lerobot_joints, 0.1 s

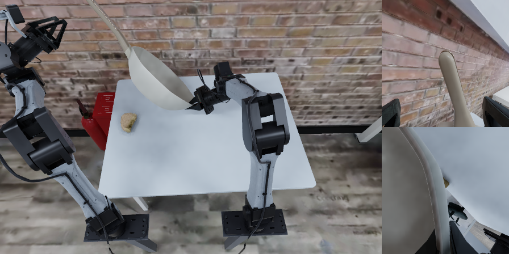R joints 10 116 86 -37 -56 65, 412 -20 126, 7 85 -52, -66 -35 -66, 7. L joints 31 117 102 56 70 -57, 499 352 439, 71 -67 22, -70 -65 29, 78. Camera -138 -33 829, 54 0 -84, -3 -100 -2
{"right_j1.pos": 9.6, "right_j2.pos": 116.2, "right_j3.pos": 85.6, "right_j4.pos": -37.3, "right_j5.pos": -55.7, "right_j6.pos": 65.1, "right_grip.pos": 7, "left_j1.pos": 31.5, "left_j2.pos": 116.7, "left_j3.pos": 102.5, "left_j4.pos": 55.6, "left_j5.pos": 70.1, "left_j6.pos": -56.9, "left_grip.pos": 79}

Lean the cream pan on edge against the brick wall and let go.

{"right_j1.pos": 12.3, "right_j2.pos": 120.9, "right_j3.pos": 91.7, "right_j4.pos": -37.1, "right_j5.pos": -62.8, "right_j6.pos": 63.3, "right_grip.pos": 0, "left_j1.pos": 30.1, "left_j2.pos": 120.2, "left_j3.pos": 105.9, "left_j4.pos": 65.0, "left_j5.pos": 71.7, "left_j6.pos": -73.6, "left_grip.pos": 79}
